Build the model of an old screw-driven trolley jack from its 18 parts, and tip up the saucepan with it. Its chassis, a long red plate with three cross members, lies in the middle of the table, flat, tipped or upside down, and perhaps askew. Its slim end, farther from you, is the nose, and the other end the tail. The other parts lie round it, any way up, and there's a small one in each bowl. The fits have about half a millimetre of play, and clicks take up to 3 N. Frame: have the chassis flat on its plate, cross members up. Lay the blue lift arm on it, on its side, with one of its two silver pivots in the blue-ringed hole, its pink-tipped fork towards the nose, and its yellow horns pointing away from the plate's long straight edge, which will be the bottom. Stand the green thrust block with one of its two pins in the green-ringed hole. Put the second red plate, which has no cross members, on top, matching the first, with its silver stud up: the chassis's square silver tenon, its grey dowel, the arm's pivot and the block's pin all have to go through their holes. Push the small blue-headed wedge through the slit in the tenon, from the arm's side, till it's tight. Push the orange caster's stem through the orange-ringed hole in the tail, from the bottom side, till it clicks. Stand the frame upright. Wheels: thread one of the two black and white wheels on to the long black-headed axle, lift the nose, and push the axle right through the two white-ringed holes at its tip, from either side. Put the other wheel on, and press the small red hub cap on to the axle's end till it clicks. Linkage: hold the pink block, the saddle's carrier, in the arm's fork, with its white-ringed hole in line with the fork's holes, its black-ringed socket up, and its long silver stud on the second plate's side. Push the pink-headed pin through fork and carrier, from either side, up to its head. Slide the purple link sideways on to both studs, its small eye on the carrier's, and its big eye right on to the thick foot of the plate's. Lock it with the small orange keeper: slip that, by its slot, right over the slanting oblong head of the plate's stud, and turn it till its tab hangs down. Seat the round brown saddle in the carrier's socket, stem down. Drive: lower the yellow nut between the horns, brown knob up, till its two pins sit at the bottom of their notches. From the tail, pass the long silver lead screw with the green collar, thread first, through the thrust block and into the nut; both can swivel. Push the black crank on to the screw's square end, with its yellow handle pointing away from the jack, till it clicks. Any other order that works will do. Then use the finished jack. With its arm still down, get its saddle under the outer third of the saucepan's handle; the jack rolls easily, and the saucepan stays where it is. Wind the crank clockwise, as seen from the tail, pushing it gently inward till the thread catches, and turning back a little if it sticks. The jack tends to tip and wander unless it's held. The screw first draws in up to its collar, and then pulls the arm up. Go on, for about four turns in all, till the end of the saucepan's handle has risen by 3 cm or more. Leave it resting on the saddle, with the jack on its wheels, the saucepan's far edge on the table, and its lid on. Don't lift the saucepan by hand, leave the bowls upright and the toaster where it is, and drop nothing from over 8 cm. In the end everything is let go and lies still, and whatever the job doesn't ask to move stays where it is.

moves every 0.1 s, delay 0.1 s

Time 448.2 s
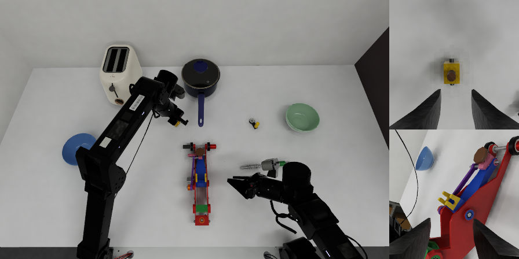C564 R524665287414536535549574546042 L476680352517597519578498437026

R510486481526497498500 L497505503
R507489485517498498500 L497505503
R504493492509499499500 L497504502
R501495497505499500500 L498502502
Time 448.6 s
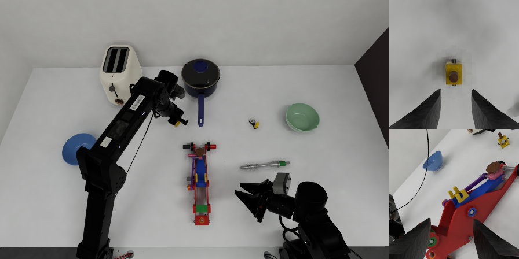C564 R528662281413529540549560563042 L476681352516597519578500438026

R500496499504499500500
R500495499504499500500
R499495499503500501500
R499494500503500501500
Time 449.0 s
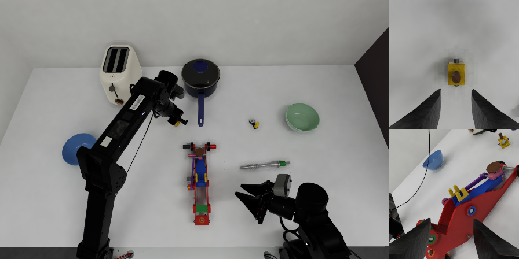C564 R528662281413529540550560563042 L476681353515597519579500438026

R500495501
R500497501
R500497500
R500498500
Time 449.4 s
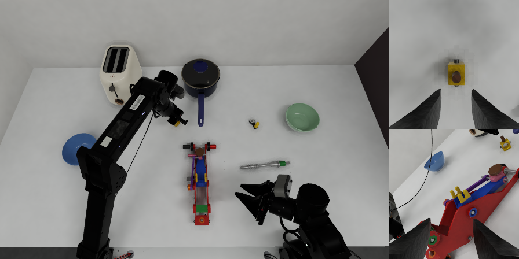C564 R528661281413528541549558565042 L476681353516597520579500438026

hold
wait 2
L501504500
L501508501
L502513502
